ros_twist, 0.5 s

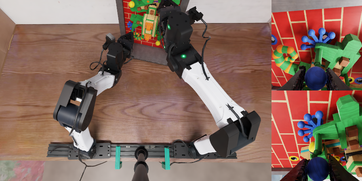R 493 -81 416, 100 7 -3, -2 -7 -100, 24. L 517 50 202, 93 -35 -13, 9 -13 99, 23. Camera 0 21 873, 34 1 -94, 0 -100 -1

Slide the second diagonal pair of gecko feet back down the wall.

right_twist: {linear: {x: 0.000, y: 0.001, z: 0.001}, angular: {x: 0.00, y: 0.00, z: 0.00}}
right_gripper: {position: 0.012}
left_twist: {linear: {x: 0.001, y: -0.001, z: 0.002}, angular: {x: 0.00, y: 0.00, z: 0.00}}
left_gripper: {position: 0.012}
